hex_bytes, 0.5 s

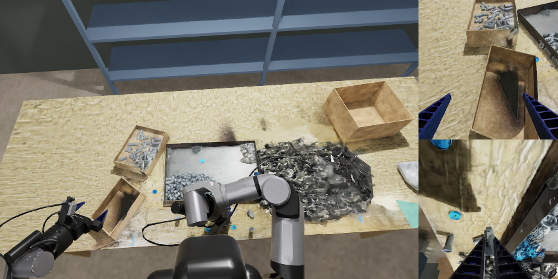R 61 1052 238, 39 92 9, -21 -1 98, 13. L -470 972 239, 26 59 76, 95 -2 -31, 103. Camera 1105, -2 88 48, 100 2 0

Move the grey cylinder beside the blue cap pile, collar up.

7B57EA8937D954276DE9F800800800800800800000
